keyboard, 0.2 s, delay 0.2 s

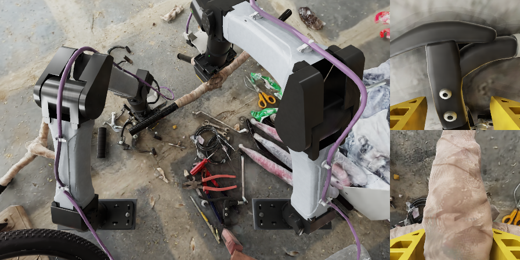R 52 544 335, -5 100 9, 77 -2 64, 46. L -196 783 258, -1 100 -7, 72 -4 -69, 52. Camera 799, 0 97 26, 100 0 0

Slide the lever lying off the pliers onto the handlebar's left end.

R> x46 L> s1 x1
